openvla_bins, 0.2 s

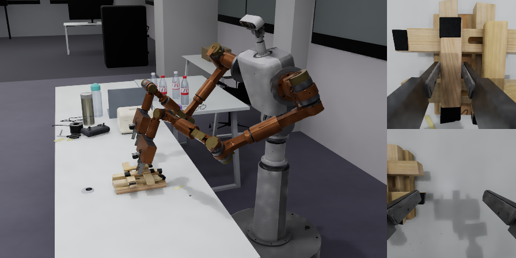R -299 57 2015, -33 92 22, -31 -33 89, 84. L -252 190 1819, -33 92 22, -31 -32 89, 27. Base. Camera 891, 0 -94 -34

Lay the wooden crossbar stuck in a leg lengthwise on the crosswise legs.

128 128 128 128 128 128 255 126 128 127 127 128 130 135 128 128 128
